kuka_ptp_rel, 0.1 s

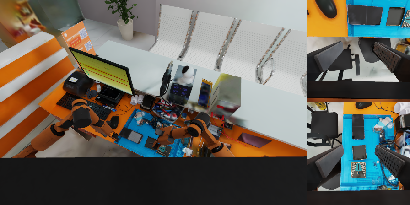R joints 117 -83 -129 -97 34 84 -20, 318 -1 145, 21 47 -86, 91 -42 0, 70. L joints -100 -74 143 -122 -25 109 -40, 315 237 156, -5 -12 -99, -39 -91 13, 70. Torso joints 71. Base. Camera 58 0 900, 56 0 -83, 0 -100 0

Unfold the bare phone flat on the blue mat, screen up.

R: PTP_REL {A1 -0.32, A2 0.07, A3 -0.39, A4 0.96, A5 0.00, A6 -1.00, A7 -0.33}
R: GRIP(72.6)
L: PTP_REL {A1 -4.70, A2 6.92, A3 11.73, A4 -0.27, A5 -1.88, A6 -9.46, A7 -9.80}
L: GRIP(72.3)
SET_torso({t1 4.1})
SET_base({forward 0.1, left 0.0, turn_left 0.05})
